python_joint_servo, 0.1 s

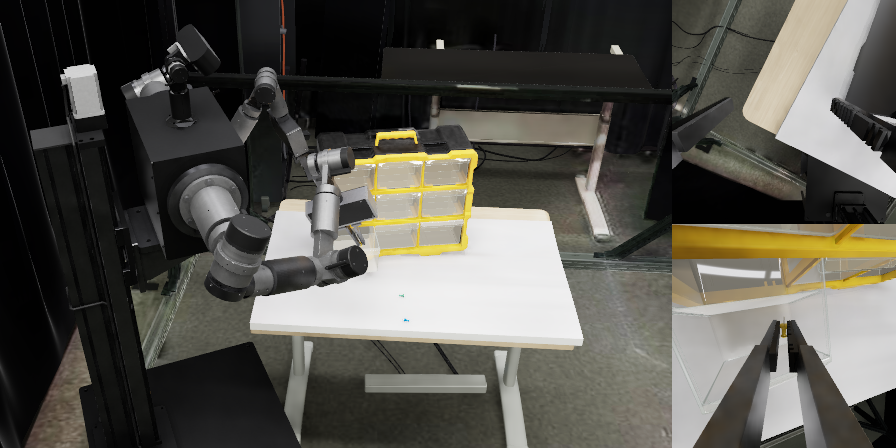R joints 154 -114 -140 -63 20 98 -8, 423 58 100, 43 12 -89, 83 -43 35, 7. L joints -109 -84 107 -134 -8 134 -24, 392 401 139, 30 1 -95, 2 -100 0, 92. Camera -256 -1453 1286, 31 76 -56, 93 -38 0
right.servo_j([2.692, -1.983, -2.438, -1.098, 0.350, 1.719, -0.136])
right.gripper.move(0.007)
left.servo_j([-1.902, -1.474, 1.866, -2.338, -0.132, 2.337, -0.411])
left.gripper.move(0.092)

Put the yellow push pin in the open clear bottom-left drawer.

right.servo_j([2.651, -1.979, -2.482, -0.997, 0.335, 1.595, -0.148])
right.gripper.move(0.000)
